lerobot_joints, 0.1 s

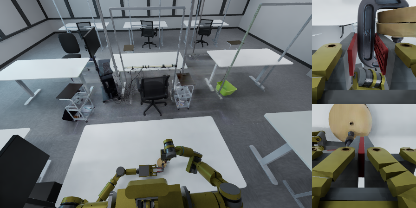R joints -46 100 -156 111 48 -129 -85, 334 -131 151, 1 0 -100, 1 -100 0, 0. L joints -81 -95 127 -98 -70 54 -86, 295 -95 60, 2 -99 -11, 98 -1 22, 21. Camera -55 -27 1261, 70 -5 -72, -7 -100 0
{"right_j1.pos": -45.9, "right_j2.pos": 100.4, "right_j3.pos": -155.8, "right_j4.pos": 110.8, "right_j5.pos": 47.7, "right_j6.pos": -128.8, "right_j7.pos": -85.5, "right_grip.pos": 0, "left_j1.pos": -80.7, "left_j2.pos": -95.0, "left_j3.pos": 127.1, "left_j4.pos": -97.9, "left_j5.pos": -70.3, "left_j6.pos": 53.9, "left_j7.pos": -86.3, "left_grip.pos": 25}

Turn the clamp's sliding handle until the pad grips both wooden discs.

{"right_j1.pos": -48.9, "right_j2.pos": 100.3, "right_j3.pos": -159.2, "right_j4.pos": 116.6, "right_j5.pos": 47.7, "right_j6.pos": -131.0, "right_j7.pos": -79.8, "right_grip.pos": 0, "left_j1.pos": -80.8, "left_j2.pos": -94.8, "left_j3.pos": 127.3, "left_j4.pos": -98.4, "left_j5.pos": -69.8, "left_j6.pos": 54.0, "left_j7.pos": -87.5, "left_grip.pos": 0}
